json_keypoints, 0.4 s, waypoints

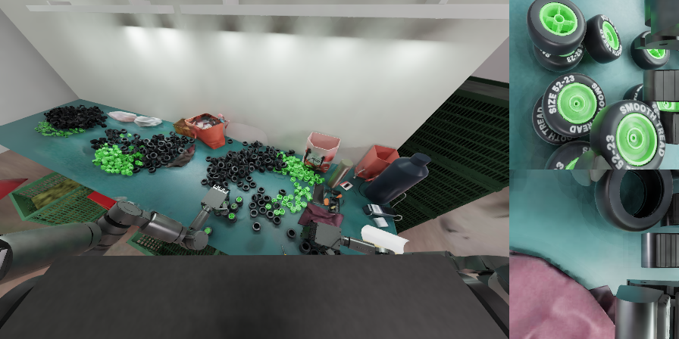R 275 -318 29, 1 0 -100, -79 -61 -1, 37, tips -58 -65 138, -71 -120 138, -37 -115 122, -6 -90 64. L 476 185 73, 0 -1 -100, 100 9 0, 37, tips -57 83 128, -65 135 125, -33 139 122, -11 105 32. Base. Camera 59 -1 847, 66 -1 -75, 0 -100 0
{"right": {"points": [273.2, -317.7, 149.0, 297.8, -300.6, 29.2, 252.2, -335.6, 28.7], "thumb": [-58.1, -64.7, 137.5], "index": [-71.3, -119.6, 138.3], "middle": [-37.5, -115.2, 122.4], "ring": [-5.6, -90.2, 64.2]}, "left": {"points": [475.7, 186.1, 193.4, 503.9, 187.9, 73.3, 447.2, 182.9, 73.4], "thumb": [-56.7, 83.3, 127.7], "index": [-64.5, 135.3, 124.5], "middle": [-33.1, 138.9, 122.1], "ring": [-11.1, 104.8, 32.0]}, "base": [0.0, 0.0, 0.000]}

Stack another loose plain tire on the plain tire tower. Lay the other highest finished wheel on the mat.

{"right": {"points": [275.6, -318.2, 206.5, 299.7, -302.3, 86.8, 256.2, -335.0, 86.1], "thumb": [-58.1, -64.2, 137.9], "index": [-71.0, -118.9, 137.9], "ring": [-5.7, -90.1, 63.9]}, "left": {"points": [450.4, 219.5, 260.7, 477.9, 220.9, 140.8, 423.5, 215.8, 140.7], "thumb": [-56.5, 83.5, 127.5], "index": [-64.4, 135.0, 124.4], "middle": [-33.7, 140.4, 122.7], "ring": [-11.0, 104.8, 32.3]}, "base": [0.0, 0.0, -0.001]}
